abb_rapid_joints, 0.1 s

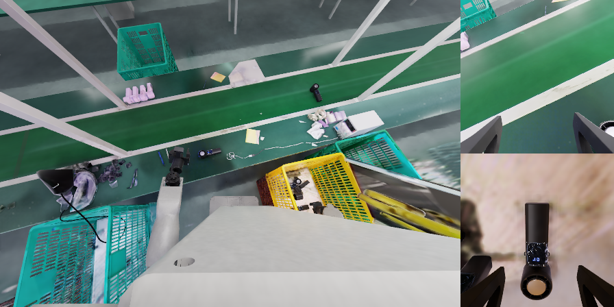R joints 18 -17 -28 43 -69 -33 -20, 82 -603 -173, 0 -6 -100, -98 -18 1, 62. L joints -30 10 8 -107 -6 9 6, 441 336 197, 93 2 -38, -8 -96 -27, 61. Torso joints -109. Base. Camera 162 58 919, 33 -1 -94, 0 -100 1
T_ROB_R: MoveAbsJ [17.9,-17.4,-28.2,43.4,-68.7,-32.9,-20.4], vmax, fine, tool0;
T_ROB_R: g_MoveTo 62.3;
T_ROB_L: MoveAbsJ [-30.2,9.6,8.1,-106.7,-5.6,8.5,6.1], vmax, fine, tool0;
T_ROB_L: g_MoveTo 61.4;
Set_torso [-109.2];
Set_base [0.0,0.0,0.0];

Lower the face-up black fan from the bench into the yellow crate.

T_ROB_R: MoveAbsJ [23.5,-14.3,-31.1,56.3,-70.2,-33.8,-26.7], vmax, fine, tool0;
T_ROB_R: g_MoveTo 63.1;
T_ROB_L: g_MoveTo 62.4;
Set_base [0.1,0.0,0.0];
